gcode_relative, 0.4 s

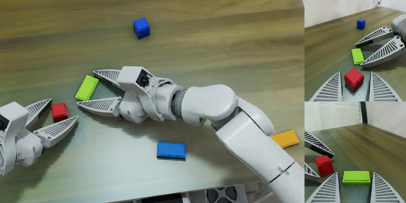R 426 124 20, 45 74 -50, 86 -52 -1, 73. L 374 198 33, 58 -51 -64, -66 -75 0, 64. Camera 37 39 882, 37 -5 -93, -15 -99 0

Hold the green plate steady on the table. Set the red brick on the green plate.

T1 G91 G1 X1.7 Y4.2 Z-1.9 A-0.1 B-0.1 C-0.2 S68.3
T2 G91 G1 X2.8 Y-1.9 Z-3.6 A-0.2 B-0.2 C-0.3 S59.4
